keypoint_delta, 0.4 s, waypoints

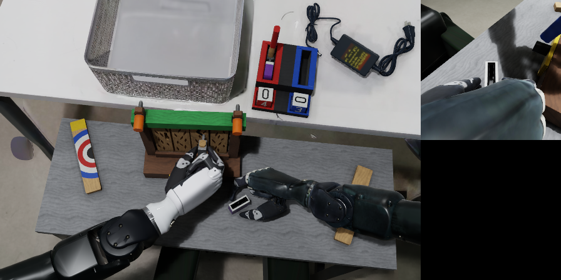R 56 942 214, -75 50 -43, -50 -1 87, 29, tips -29 85 167, -31 137 177, -32 98 117, -51 101 113, -69 103 108. L -14 805 294, 4 17 98, 100 0 -4, 14, tips -12 102 167, -14 138 177, 0 104 118, 20 108 119, 38 109 119. Camera 875, 0 93 36, 100 0 0

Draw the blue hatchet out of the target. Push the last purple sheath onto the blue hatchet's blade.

R500500500485499525514500475t500505498i500494498 L500500500486500501513500500i500500500
